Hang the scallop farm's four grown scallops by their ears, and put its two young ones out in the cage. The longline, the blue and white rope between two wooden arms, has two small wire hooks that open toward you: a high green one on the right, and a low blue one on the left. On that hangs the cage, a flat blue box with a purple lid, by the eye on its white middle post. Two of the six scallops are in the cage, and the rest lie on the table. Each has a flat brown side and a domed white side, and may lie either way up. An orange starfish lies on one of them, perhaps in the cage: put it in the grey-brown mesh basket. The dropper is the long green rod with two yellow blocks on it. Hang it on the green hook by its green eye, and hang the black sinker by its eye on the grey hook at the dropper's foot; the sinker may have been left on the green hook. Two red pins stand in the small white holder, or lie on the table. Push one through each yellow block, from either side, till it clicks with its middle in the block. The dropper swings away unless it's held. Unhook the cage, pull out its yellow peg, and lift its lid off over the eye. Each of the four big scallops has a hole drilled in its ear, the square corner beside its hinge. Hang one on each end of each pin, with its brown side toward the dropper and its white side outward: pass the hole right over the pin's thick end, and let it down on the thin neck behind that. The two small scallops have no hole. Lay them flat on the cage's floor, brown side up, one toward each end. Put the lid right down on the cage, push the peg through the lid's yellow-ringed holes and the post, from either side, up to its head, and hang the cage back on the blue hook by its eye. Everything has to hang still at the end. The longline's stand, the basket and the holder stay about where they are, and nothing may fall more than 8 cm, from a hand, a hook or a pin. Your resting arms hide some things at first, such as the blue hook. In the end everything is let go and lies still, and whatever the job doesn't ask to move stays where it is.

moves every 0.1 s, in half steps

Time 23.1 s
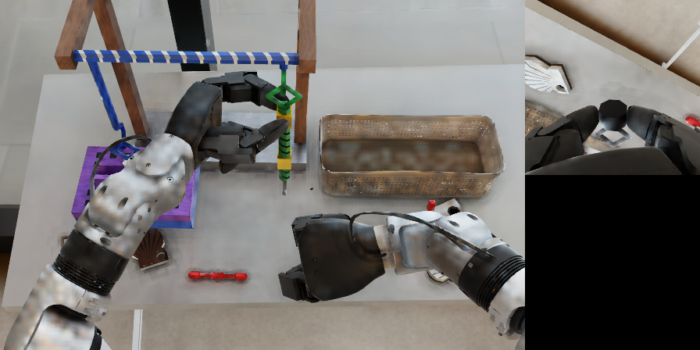C557 R513666329496587549410518460024e559621287 L503622350600503498503497600015e448629292

R473476521545516518490
R475474523545516516490
R477474525545516516490e505518484
R479474525545516516490e501516488
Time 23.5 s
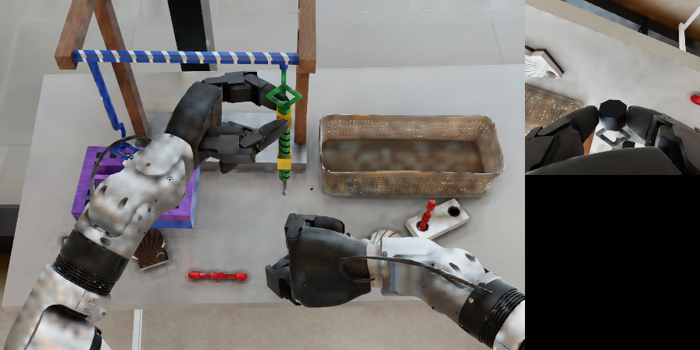C557 R510665332495575566406519472024e561626283 L503622350600503498503497600015e448629292

R479478521545514516490
R479482517545514516490
R477480517545514516490
R481478521545516516490
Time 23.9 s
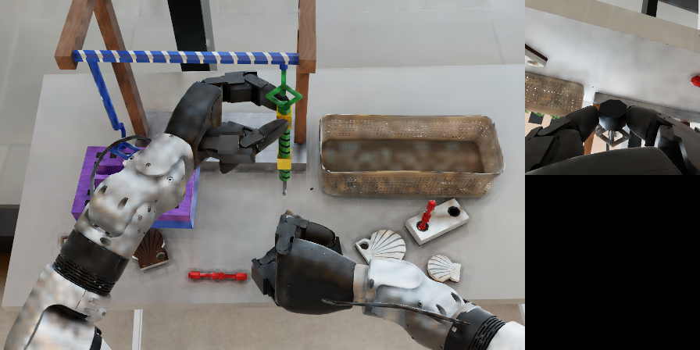C557 R506664334496554584402516485024e559631281 L503622350600503498503497600015e448629292

R485480519543516514490e476518501
R489482519539516512490e474514505
R493486512530512509490
R491486512529512511490
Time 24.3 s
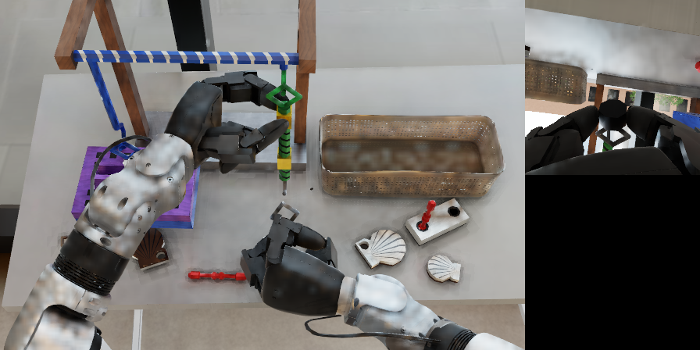C557 R504662337500537593401513495024e555634281 L503622350600503498503497600015e448629292

R491488510531512510490
R490490508529510511490
R500492506518508505490
R502492504508504504490
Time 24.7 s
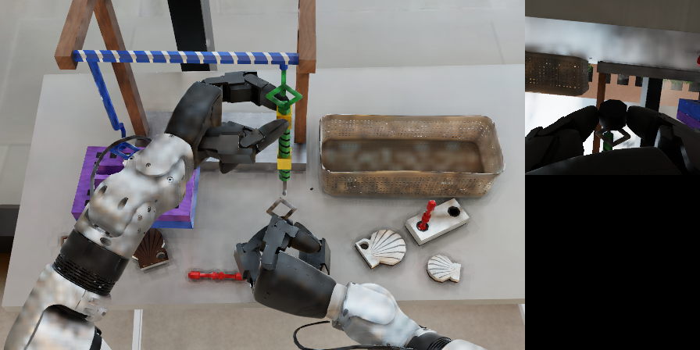C557 R503661338504523597400509502024e550637281 L503622350600503498503497600015e448629292

R498494500
R498492500
R496492500
R496492500
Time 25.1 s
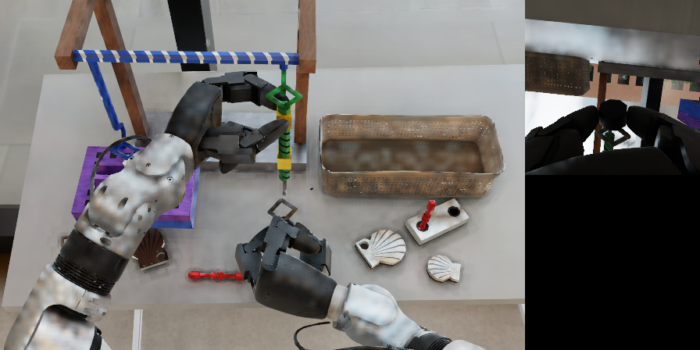C557 R503661338504523597400509502024e550637281 L503622350600503498503497600015e448629292

R498492500
R498494500
R498496500
hold
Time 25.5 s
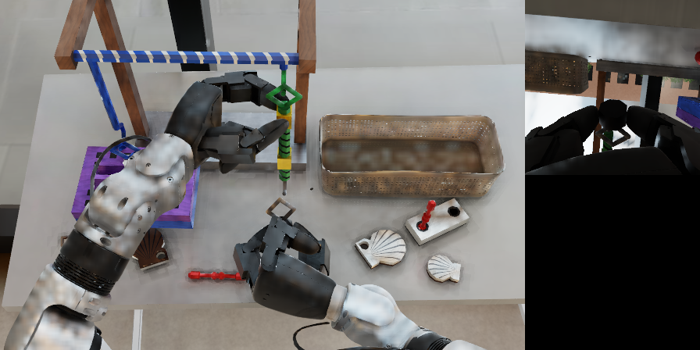C557 R502661338503523597400508502024e549637281 L503622350600503498503497600015e448629292

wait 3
R505502514500496500490
R507506526498492502490
R510510532496494504490
R512514531494496504490
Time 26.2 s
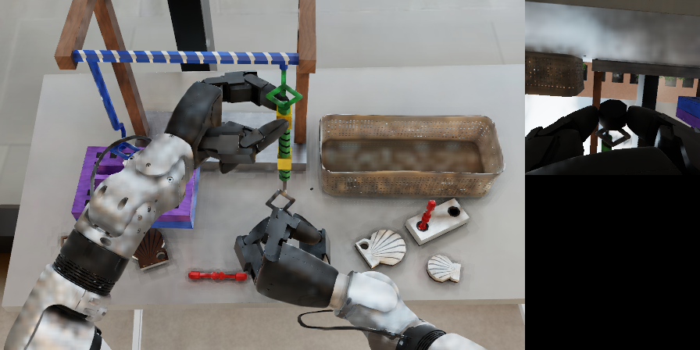C557 R502661342499523597400506497024e546637282 L503622350600503498503497600015e448629292

R511510521
R511512517e479494513
R507512514e475494511
R507514512
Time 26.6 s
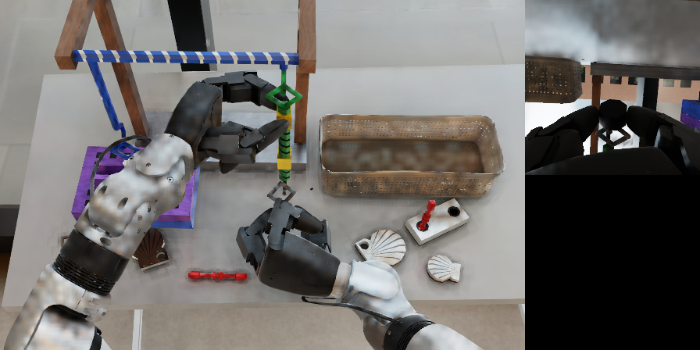C557 R503662345498524597400504497024e541637284 L503622350600503498503497600015e448629292

R506516508
R506516508
R506510506
R510514505
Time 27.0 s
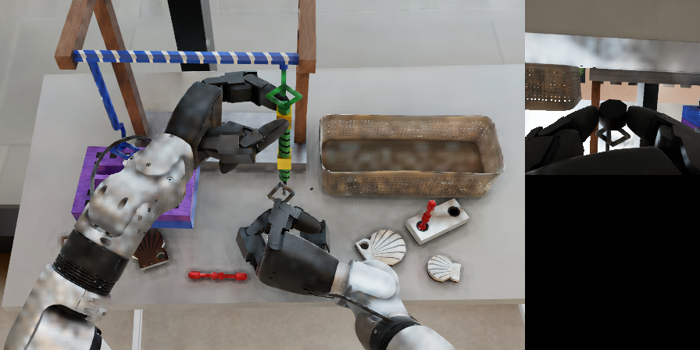C557 R502664346498524597400504497024e536638284 L503622350600503498503497600015e448629292

R508516502
R510514503
R512508503
R504504502
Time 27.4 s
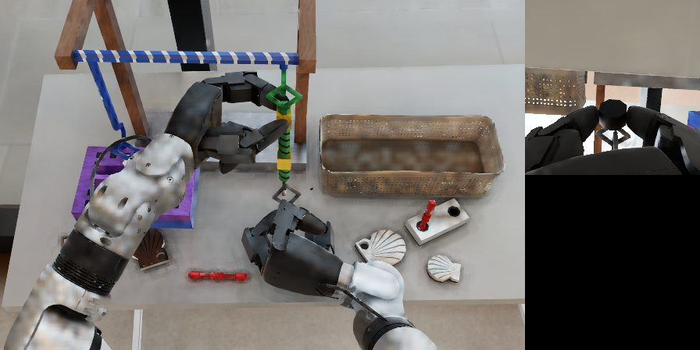C557 R504666346499524597400505498024e531638284 L503622350600503498503497600015e448629292

R500504500
R500504500
R500504500
R498504500
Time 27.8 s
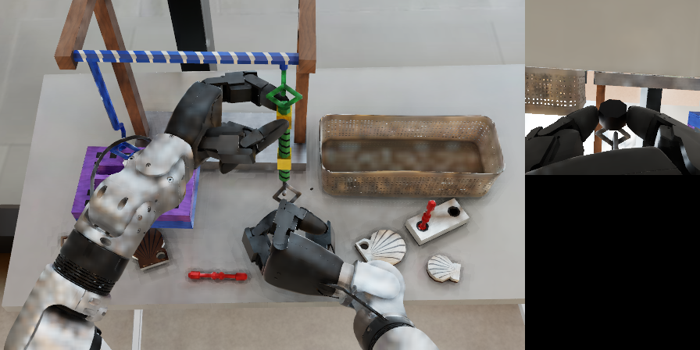C557 R504666346499525597400505498024e531638284 L503622350600503498503497600015e448629292

hold
hold
hold
R500500500500500500527
R500500500500500500527
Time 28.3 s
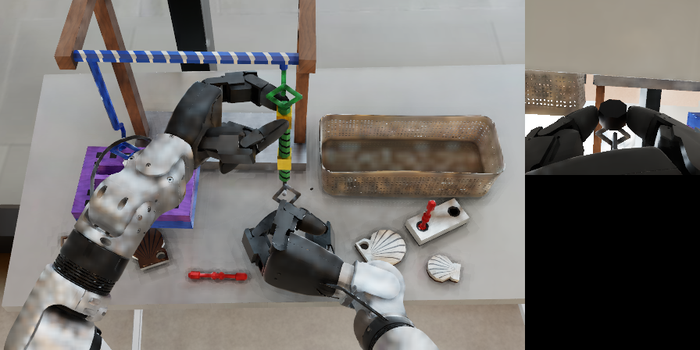C557 R504666346499525597400506497024e531638284 L503622350600503497503497600015e448629292

R500500500500500500523
R500500500500500500514
R500500500500500500510
R500500500500500500507
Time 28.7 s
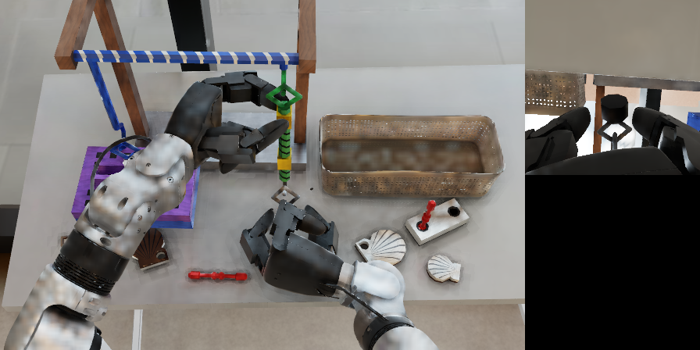C557 R504666346499525597400506497040e531638284 L503622350600503498503497600015e448629292

R500500500500500500506
R500500500500500500505
R500500500500500500505
R501494486500500500505
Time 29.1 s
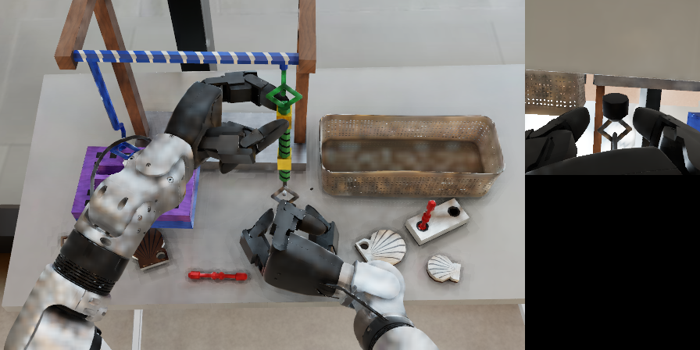C557 R505666346500525597400506498041e533638284 L503622350600503498503497600015e448629292

R503488474500500500505
R500482456
R471480449498492506500
R490486460
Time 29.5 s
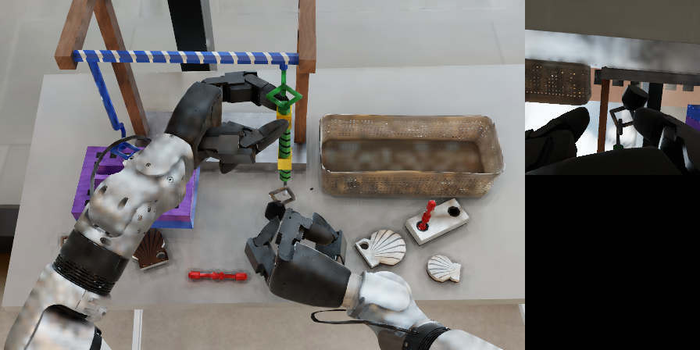C557 R506663341499525597400507498041e548636283 L503622350600503498503497600015e448629292

R490486466
R497488472
R501490476e518484507
R499490480e512482509
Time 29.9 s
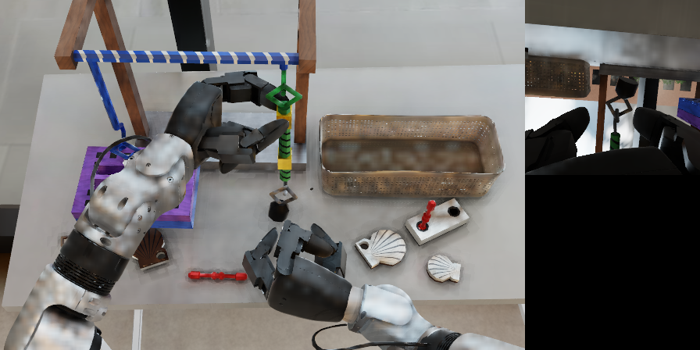C557 R505662337498525597400507497041e552634283 L503622350600503498503497600015e448629292

R501490484
R507494484
R503490484
R502490490
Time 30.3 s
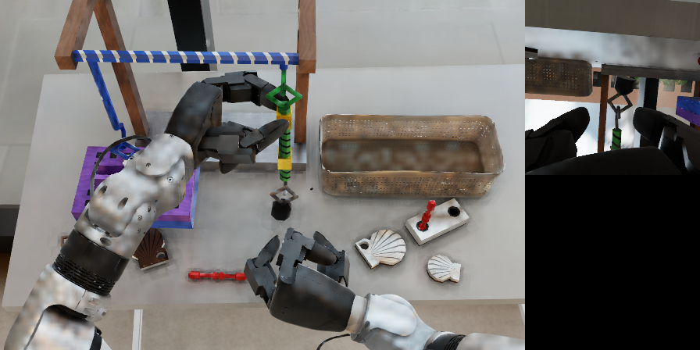C557 R506661334499526597400506497041e554632283 L503622350600503498503497600015e448629292

R498490496
R498492500e498494506
R500492502
R502496500
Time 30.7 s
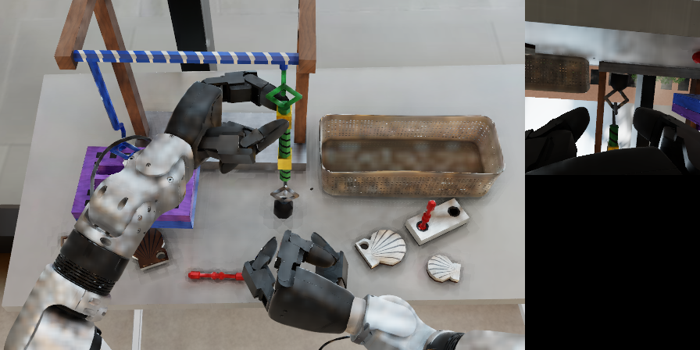C557 R505660333497525597400507495041e554631284 L503622350600503498502497600015e448629292

R502496502
R502496502
hold
hold
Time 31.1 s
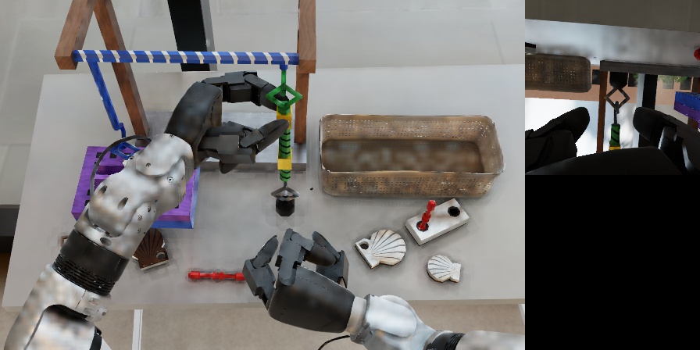C557 R506660333498525597400505496041e554631284 L503622350600503498502497600015e448629292

hold
hold
hold
R516498503488510505482
R528494507477518513482
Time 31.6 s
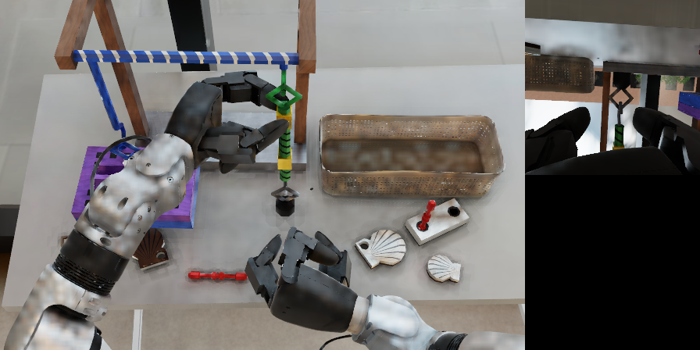C557 R508660333501528596400504500037e555631284 L503622350600503498502497600015e448629292

R534490508469524518487
R535486512469524522494
R535486512469524522500
R533486512469524522500
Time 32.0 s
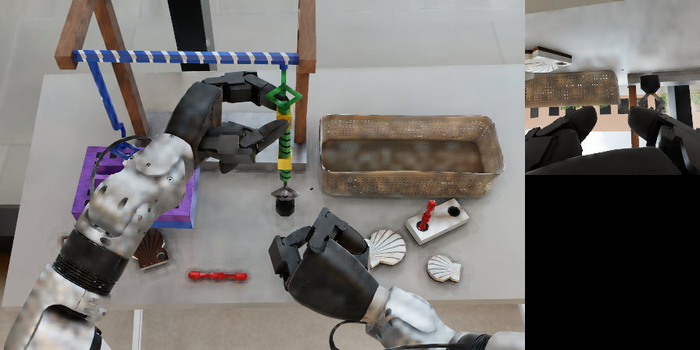C557 R514659335511544589401495514029e560628283 L503622350600503498502497600015e448629292

R535484512469524522500
R533484510469522522500
R535484512469524522500
R531484512471522521500
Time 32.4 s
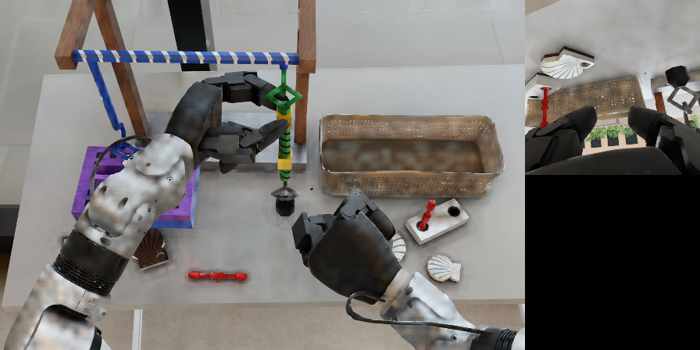C557 R522658336518562576406488531029e565624282 L503622350600503498502497600015e448629292

R531484512471524521500
R535482512471524521500
R535480512471524521500
R535482512471522521500
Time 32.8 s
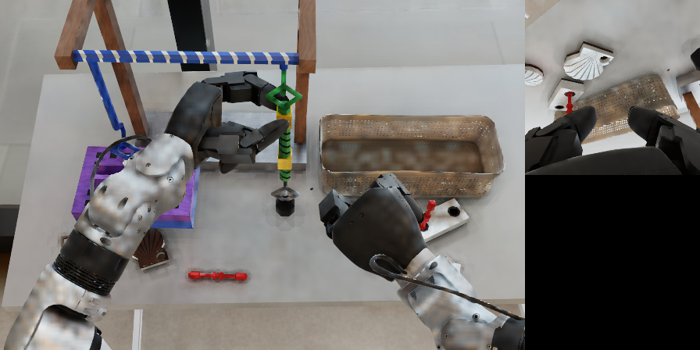C557 R529656338521577560414485549029e568620280 L503622350600503498502497600015e448629292

R533482514471522521500
R535482514471524521500
R533480514471524521500
R535480514471524521500
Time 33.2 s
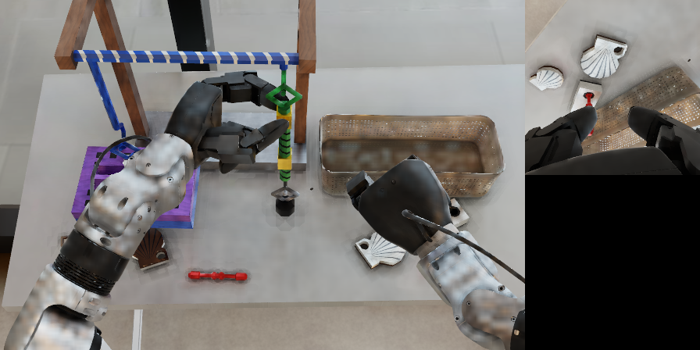C557 R537655340518591538426487566029e571615279 L503622350600503498502497600015e448629292

R535478516471524521500
R539478518471524521500
R525482513483516515500
R523482513485514513500
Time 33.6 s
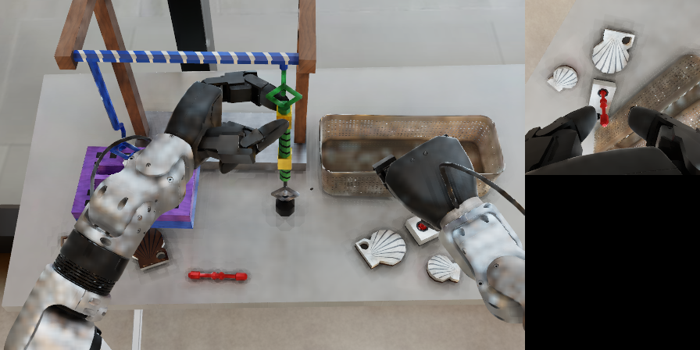C557 R542653341512597520436491577028e572612279 L503622350600503498502497600015e448629292

R523482513487514513500
R527480515487516513500
R517484511492510508500
R515482511494508508500
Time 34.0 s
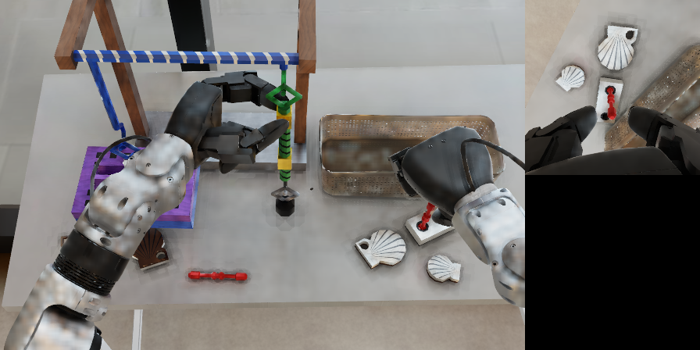C557 R546653341507599510443495582028e572610279 L503622350600503498502497600015e448629292

R515482513494508508500
R517480513492510508500
R519480513492512508500
R517482513492510508500
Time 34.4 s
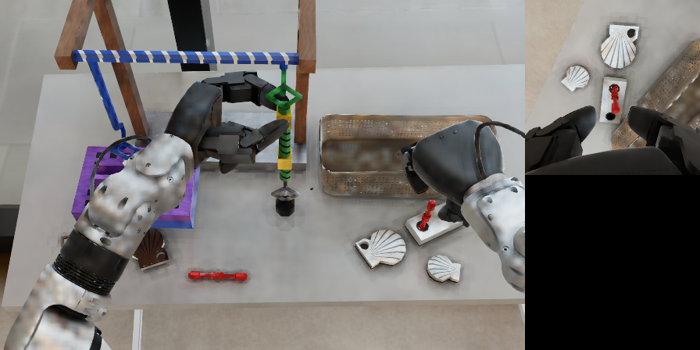C557 R548652342503600503447499585028e572610280 L503622350600503498502497600015e448629292

R513482511496508506500
R507484512
R500484510
R500484510
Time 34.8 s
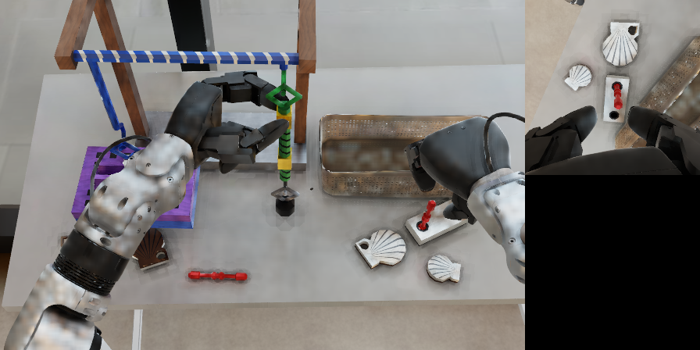C557 R549652342501600500450501586028e572609280 L503622350600503498502497600015e448629292

R500484510
R500484510506500500500
R500488506
R500492504
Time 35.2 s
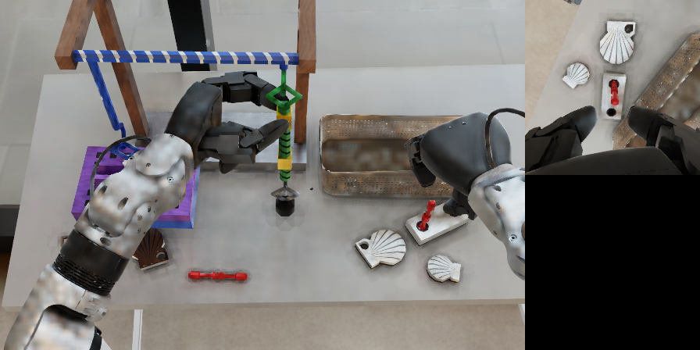C557 R549651343501600502450499587028e572609280 L503622350600503498502497600015e448629292

R502496502
hold
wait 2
R500514502
R500526502
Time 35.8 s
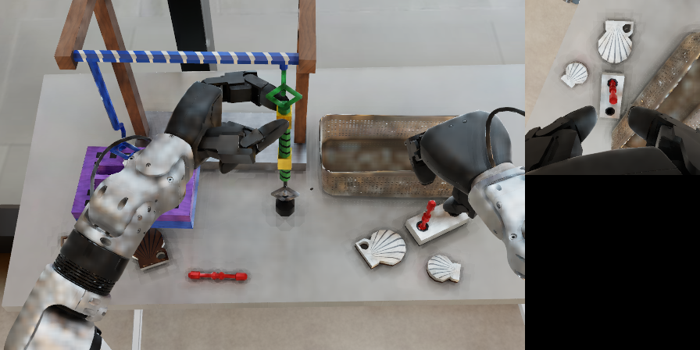C557 R549651344500600503450498587028e571609280 L503622350600503498502497600015e448629292

R502532502
R502532498
R500528498498500500500
R500526498
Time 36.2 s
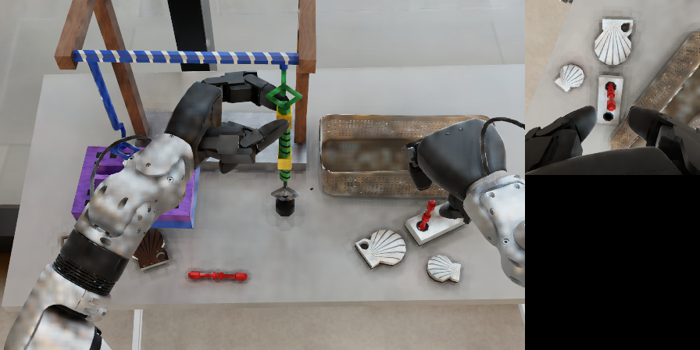C557 R549655344500600503450497587028e571611281 L503622350600503498502497600015e448629292

R502522498
R502522496
R500524496
R500524496
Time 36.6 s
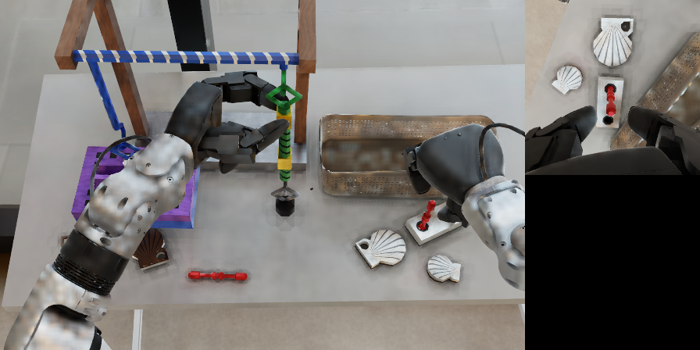C557 R549657344499600503451497587028e570613281 L503622350600503498502497600015e448629292

R500518496
R500512496
R500510496
R500510496
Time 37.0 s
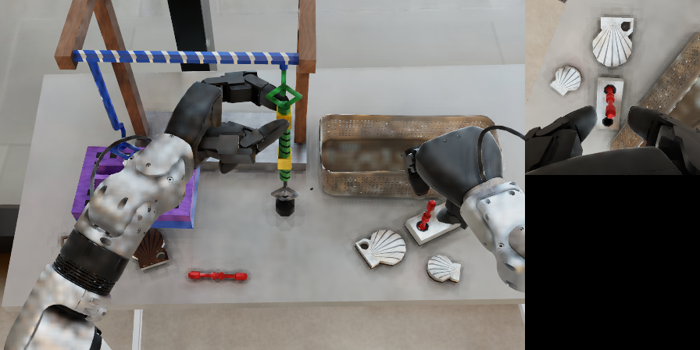C557 R549658344499600503451497587028e570613281 L503622350600503498502497600015e448629292

R500510496
R498510494
R500506496
R500504498
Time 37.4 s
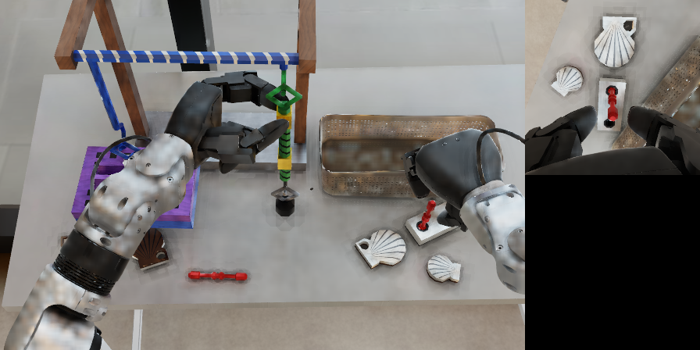C557 R550659344500600502450498587028e570613281 L503622350600503498502497600015e448629292

hold
R500500500500500500473
R500500500500500500473
R500500500500500500484
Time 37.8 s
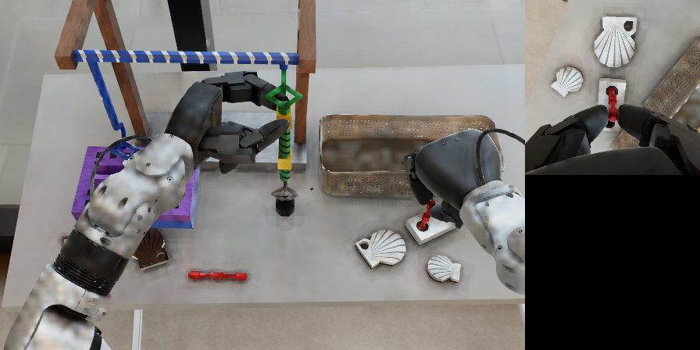C557 R550659344500600502450498587007e570613281 L503622350600503498502497600015e448629292

hold
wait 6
R500482500
R500464498
R492450500498502506496
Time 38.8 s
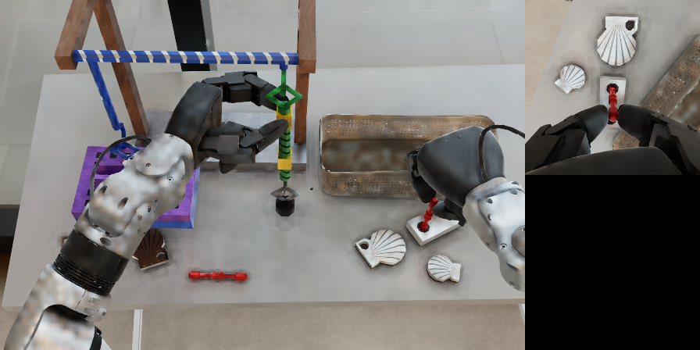C557 R550656344501600502450499587007e570612281 L503622350600503498502497600015e448629292

R488446503497506514496
R480458505493510526496
R474468507490512533496
R470474509488514539496
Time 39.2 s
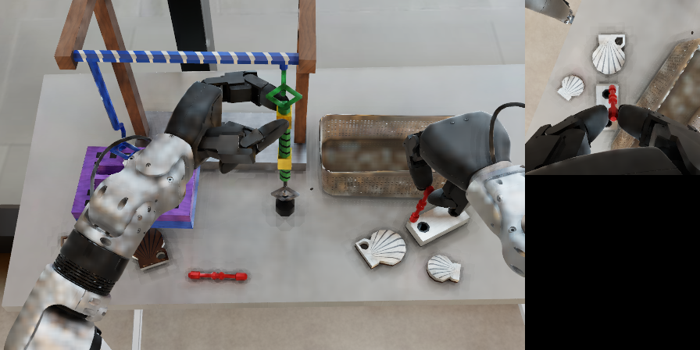C557 R547651344488599498455497589007e571610281 L503622350600503498502497600015e448629292

R468478510488514543496
R470480509488516543496
R468484508488516545496
R468486506486516543496
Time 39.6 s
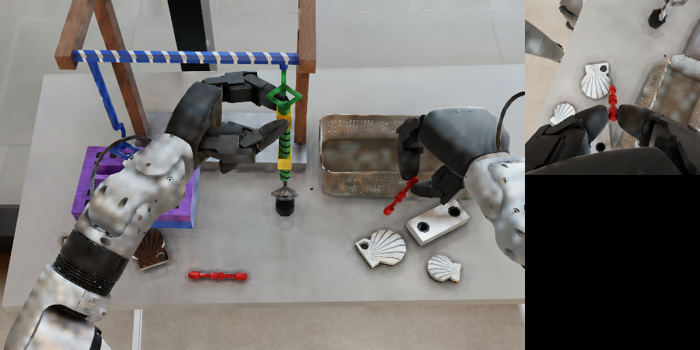C557 R542648345467594493464494593007e569611282 L503622350600503498502497600015e448629292

R470484505486516545496
R472484507486516543496
R468484508486514545497
R470484507486514543497
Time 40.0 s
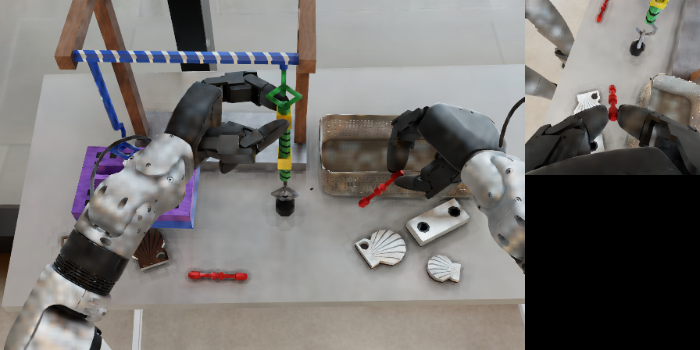C557 R536647346442581490476494597007e567614283 L503622350600503498502497600015e448629292

R470484507486514545497
R468484506486514545497
R468484506486514543497
R478486503491510528497
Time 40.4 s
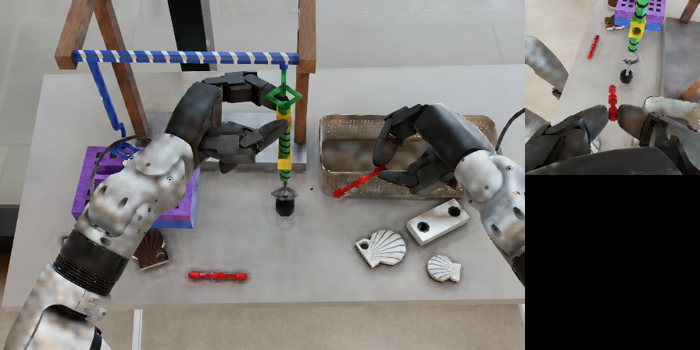C557 R531645347424564490485498599007e566617284 L503622350600503498502497600015e448629292

R482488505493510526497
R482488505493508526497
R478486505493508528497
R486488503497506518497
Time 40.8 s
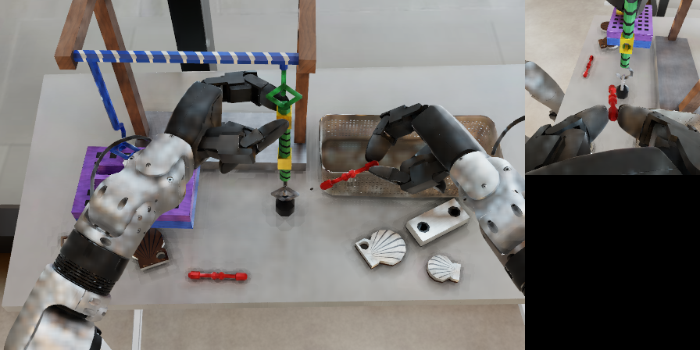C557 R529645348415552492491500600007e564619285 L503622350600503498502497600015e448629292

R486490503495506522497
R482490503493508528497
R482488503491508528497
R488488503492510532497
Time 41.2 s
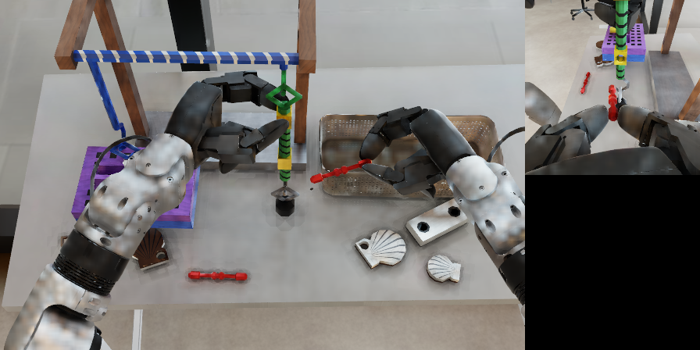C557 R527644349408540495496504600007e563621284 L503622350600503498502497600015e448629292

R490488500490512537497
R492490500488512543497
R494488500488512543497
R494490502488514545497
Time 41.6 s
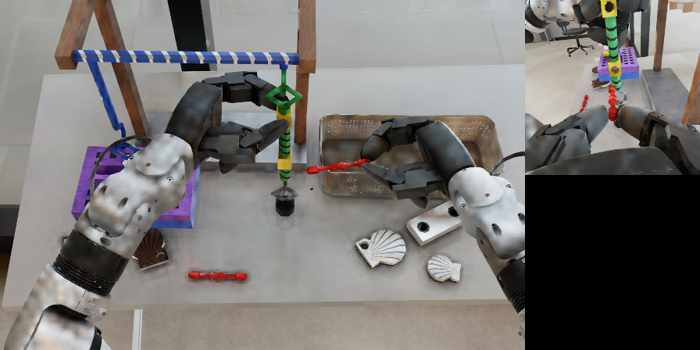C557 R526644348402518501503511599007e563624283 L503622350600503498502497600015e448629292

R494488500490512545497
R494488500493508530497
R496488500499502516497
R494488500500500506497
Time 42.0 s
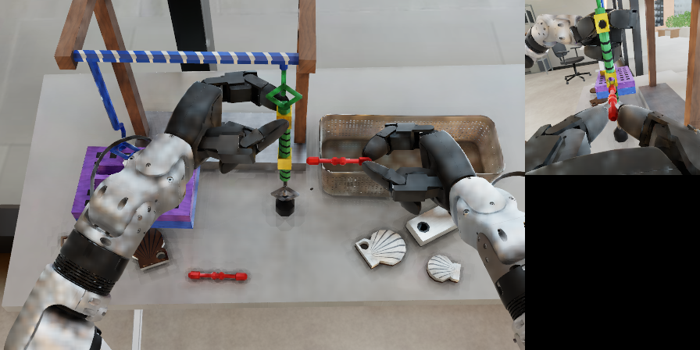C557 R526644349400504506507516598007e562626282 L503622350600503498502497600015e448629292

R492492498
R492492498
R492490498
R494494498
